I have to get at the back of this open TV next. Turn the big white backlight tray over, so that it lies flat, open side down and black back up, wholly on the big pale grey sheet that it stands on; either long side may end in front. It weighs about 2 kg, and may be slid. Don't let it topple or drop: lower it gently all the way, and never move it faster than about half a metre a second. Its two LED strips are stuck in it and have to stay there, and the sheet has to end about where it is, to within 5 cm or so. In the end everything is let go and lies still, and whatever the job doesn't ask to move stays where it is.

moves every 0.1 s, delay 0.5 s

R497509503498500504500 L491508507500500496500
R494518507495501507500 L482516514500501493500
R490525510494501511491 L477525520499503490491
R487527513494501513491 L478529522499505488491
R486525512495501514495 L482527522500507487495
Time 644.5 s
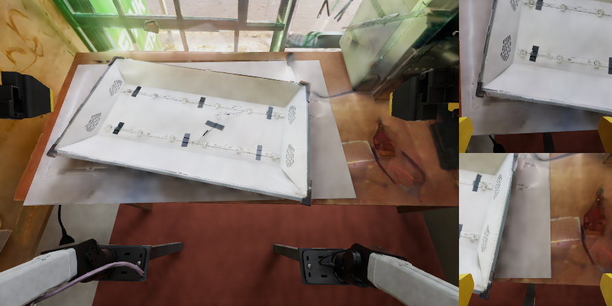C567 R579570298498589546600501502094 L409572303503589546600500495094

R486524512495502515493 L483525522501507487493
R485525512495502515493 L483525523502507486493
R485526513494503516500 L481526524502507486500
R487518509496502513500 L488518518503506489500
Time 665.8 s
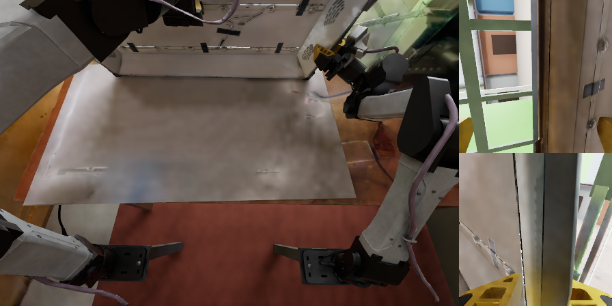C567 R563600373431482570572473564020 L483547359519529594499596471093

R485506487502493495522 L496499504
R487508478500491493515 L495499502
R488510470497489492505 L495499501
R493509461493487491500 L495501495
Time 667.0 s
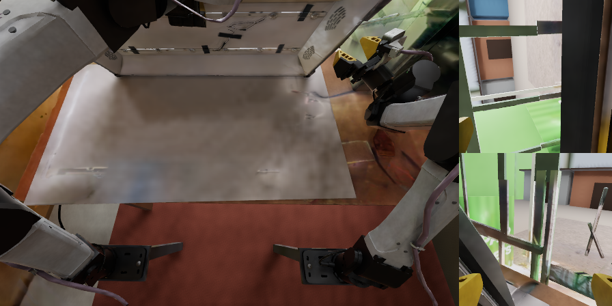C567 R587599369452485586588491547080 L485553361522533592495594467093

R458501461499478490500 L489490464508496495500
R455505462499477490500 L488491463507496495500
R456503463499477489500 L486492463508495495500
R455503463499477489500 L488492463509495494500
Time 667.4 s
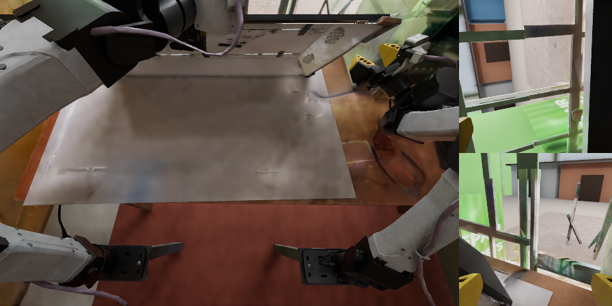C567 R595598362459489591591495541080 L485559352523535591492594466093

R452503465500476489500 L487491465508495495500
R451502466501475489500 L485493467508495495500
R450504467500475490500 L486492467510495493500
R449505468500475490500 L486491468509495493500
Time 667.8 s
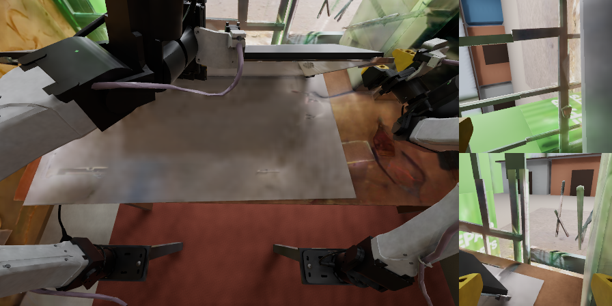C567 R601597357465491593594498535080 L485565341523535591491594466094

R448503468500475490500 L485495468509495495500
R448503468500474491500 L484493470510494494500
R448503469500474491500 L484491470511494494500
R448504470500474491500 L484492471511494494500
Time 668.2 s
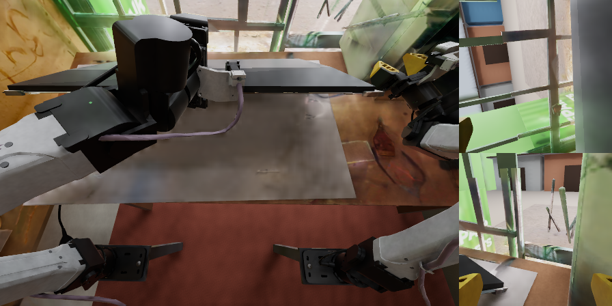C567 R605596352469494595595499531080 L485574331523535591491594466094

R446504471500473491500 L483490473512494493500
R445504472501473490500 L484489474512493492500
R444503473501473491500 L485492476510493493500
R444504473501472491500 L486496478509493493500
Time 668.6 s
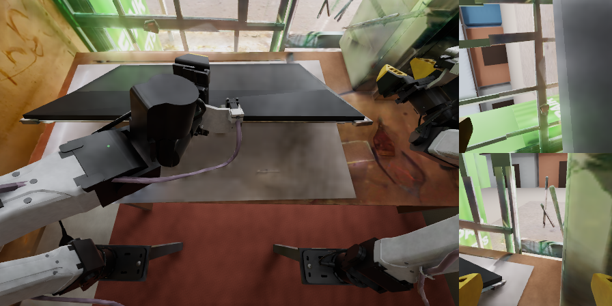C567 R608595347473496596596500527080 L485586322524537590489593465094

R444504473501472491500 L487498480508494492500
R443505474501472491500 L488502483507494493500
R442505475501472492500 L489507485505494493500
R442505477501472492500 L490507488505493494500
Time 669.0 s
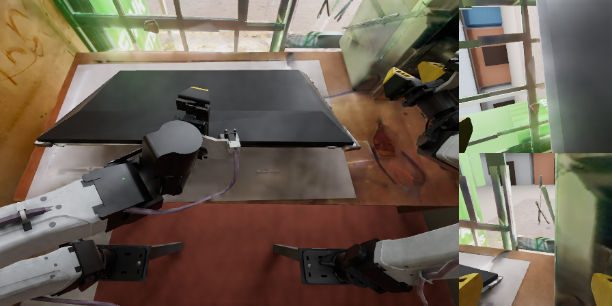C567 R610594344476498597597501524080 L484598314524536590489593466094

R443505476500472492500 L491514490504493496500
R444505475500472492500 L492520491503494496500
R443503477502472491500 L492511494503494496500
R443503476502472492500 L492511495503494497500
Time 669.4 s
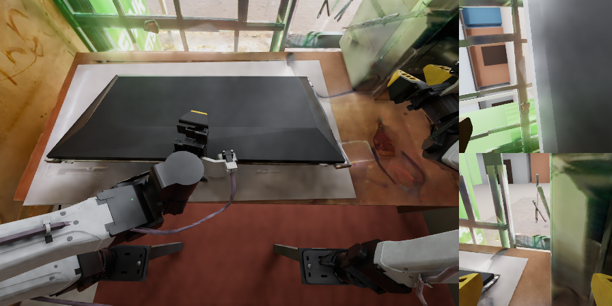C567 R611593341478499597597501522080 L483607307524535590491593466095

R443505475501472493500 L493510496504494496500
R444504474500473493500 L493512497504495497500
R444503474500472492500 L494511497503495497500
R444502474501472492500 L494506498504495497500
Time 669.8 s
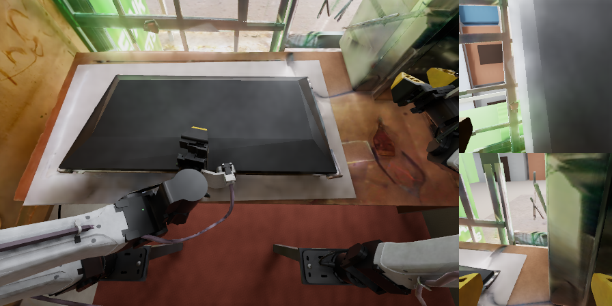C567 R612593338480501598598503520080 L482618304524538590492593463095

R444502474502472492500 L494504499504496497500
R443503475501472493500 L494504499504496497500
R443503475501472493500 L495508498502498498500
R444502476501472493500 L495509496496499500500
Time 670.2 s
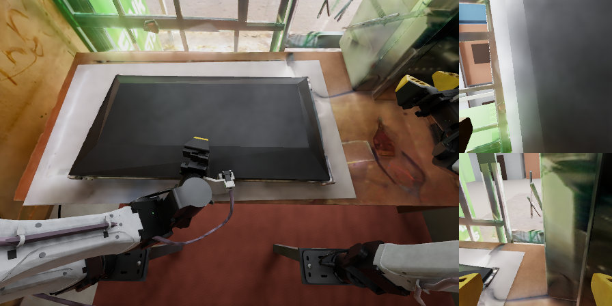C567 R614593335482503598598504518080 L482627302523540589493591460095

R444502476502472493500 L495510494491500501500
R442503480503471493500 L496510492486500499500
R440504484503470494500 L496510488484501498500
R439506487502470494500 L496510485483501496500
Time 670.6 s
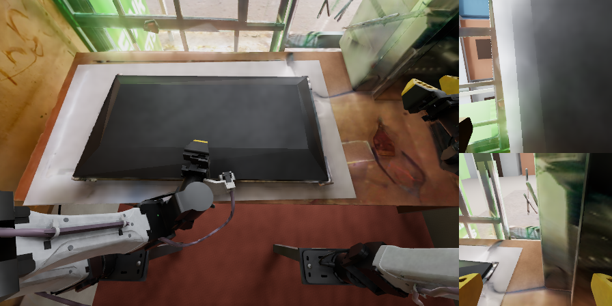C567 R615592331484506599599504515080 L481628302521536591497593464094

R439506487502470494500 L497509483483501496500
R439505488503470494500 L498509482484501495500
R439504488504470494500 L500509482485502495500
R445503489504472495500 L501508481487501494500
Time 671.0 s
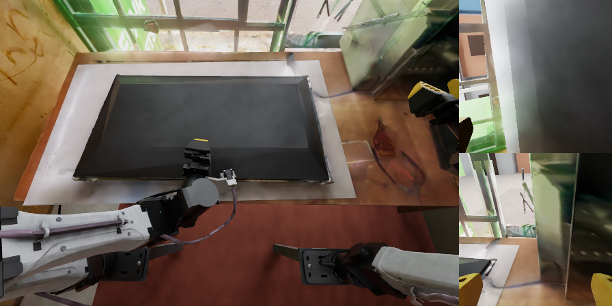C567 R617590327487507599599503513080 L481630302518543589495590457094

R453499491504474495500 L502508480487501495500
R462496491504478496500 L502507478489502495500
R470496491503481498500 L503506475491502494500
R475498492502484500500 L504505472493503494500
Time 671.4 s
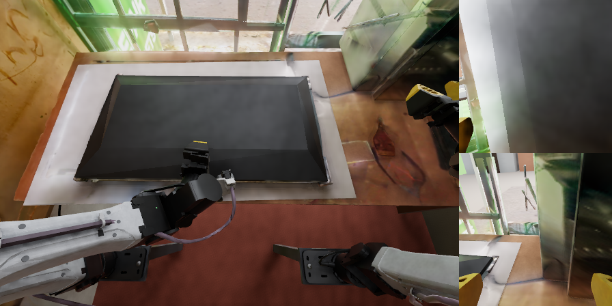C567 R615592326485508598599503515080 L480632299516557581494582443093

R479499493501486501500 L504505471494503495500
R483500494500488502500 L502504473496501495500
R487499495500491502500 L500504474497500495500
R490500496500493502500 L495496477498499496500
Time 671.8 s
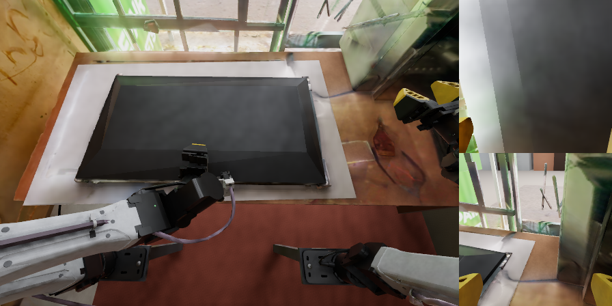C567 R608592326475508597597498525080 L479634296514564575495577436093

R494500498500496502500 L492489479499498497500
R497500499 L493473485501497497500
L496461490502497496500
L502460497504497494500
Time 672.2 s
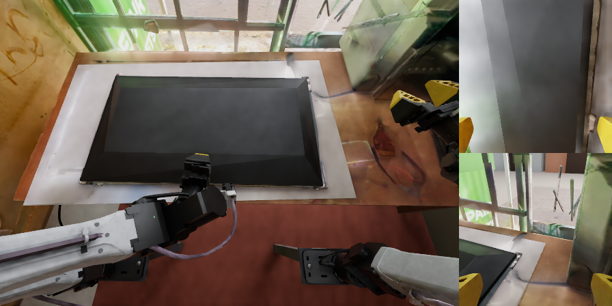C567 R604592325467507594594497533080 L481634289519568571493573432093

L503458500505497493500
L499463500504497496500
L499464500503498496500
L500466501504498495500
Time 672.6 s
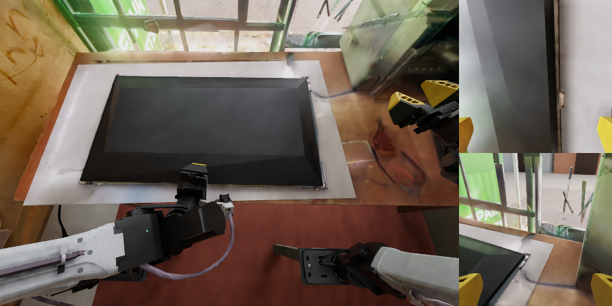C567 R602591324462506592593498538080 L479632281517572568490570429093

L500475501503498496500
L498480501503498497500
L498482500503498497500
L498482500503498497500
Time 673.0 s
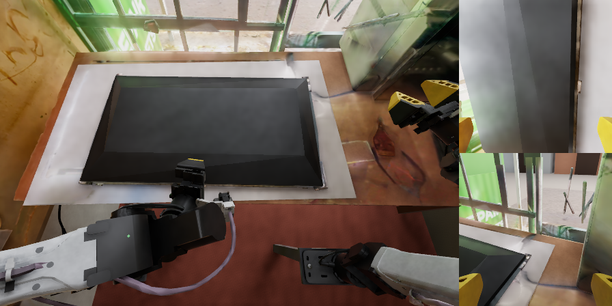C567 R602591324462506592592498538080 L479621281518571568492570429093

L498481500503499497500
L497481501503499497500
L497482501503499497500
L497483501503499497500
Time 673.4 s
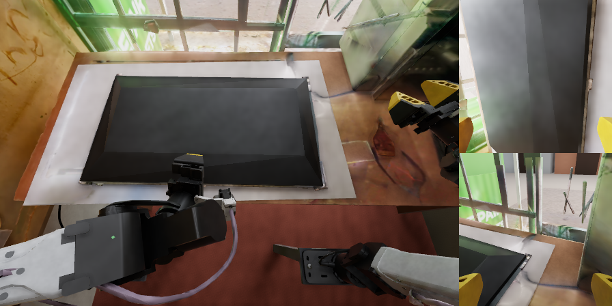C567 R602591324462506592593499538080 L480615281518570569493571429093

L497486501503499498500
L497489501503499498500
L497491501503499498500
L496492500503499498500
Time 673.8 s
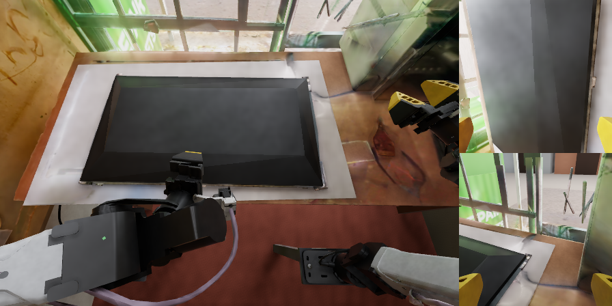C567 R602591324462506592593499538080 L480611281518570569494571429093

L496492500503499498500
L496492501503499498500
L497495500
L497498500
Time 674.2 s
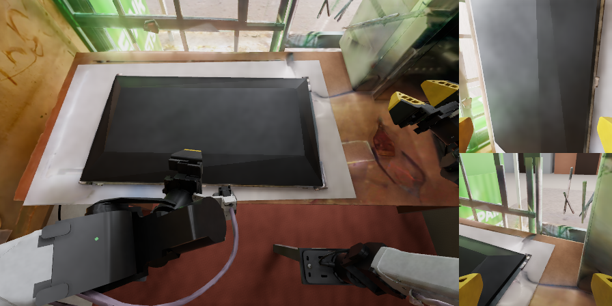C567 R602591324462506592593499538080 L480609281519570569494571430093

L498501500
L498501500
L498502499
L499503499
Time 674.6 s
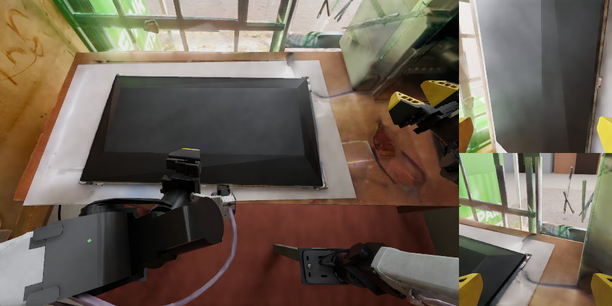C567 R602591324462506592593499538080 L480607281520569570496572431093

L499503499
L499503500
L499503500
L499503500
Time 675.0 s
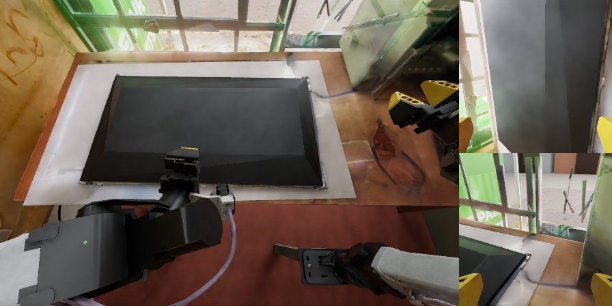C567 R602592325462506592593499538080 L480606281520567571496573432093

L499503500
L499503500
hold
hold
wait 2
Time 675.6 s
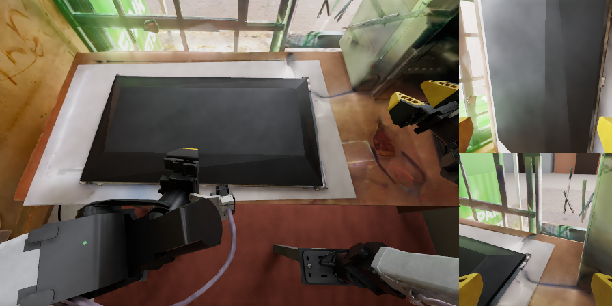C567 R602592325462506592593499538080 L480607281520567571497573432093

hold
hold
hold
hold
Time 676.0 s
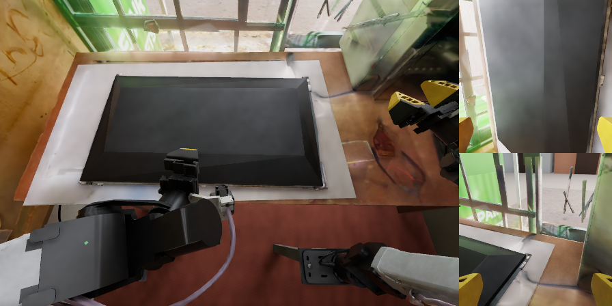C567 R602592325462506592593499538080 L479607281520568571496573432093

hold
hold
hold
hold
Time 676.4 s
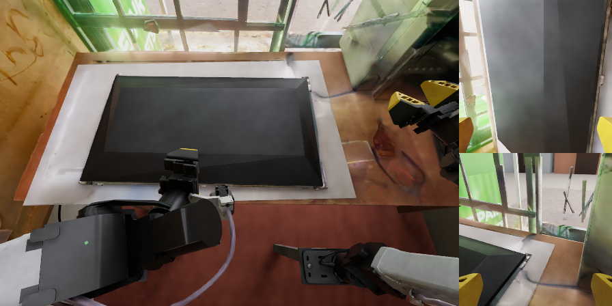C567 R602592325462506592593499538080 L479607281519568571496573432093

hold
hold
hold
hold
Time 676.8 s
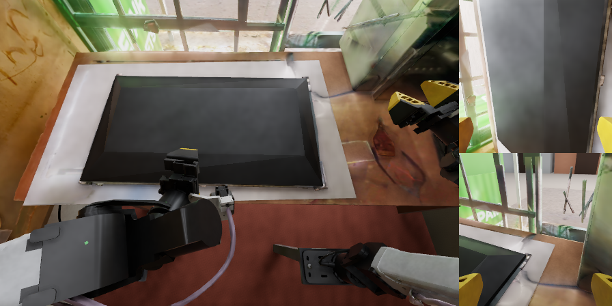C567 R602592325462506592593499538080 L479607281520568571496573432093

done
